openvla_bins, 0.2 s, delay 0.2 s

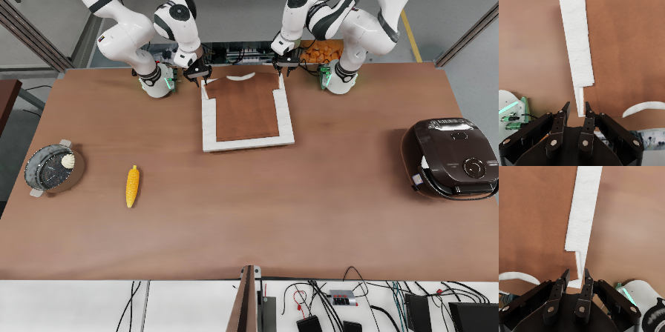R -241 -419 1077, 1 33 94, -96 26 -8, 36. L 176 -474 1092, 2 33 94, -100 -4 3, 36. Camera 1052, -1 -33 -94

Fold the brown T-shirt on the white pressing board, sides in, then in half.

129 134 136 128 128 128 102 128 132 137 128 128 126 102
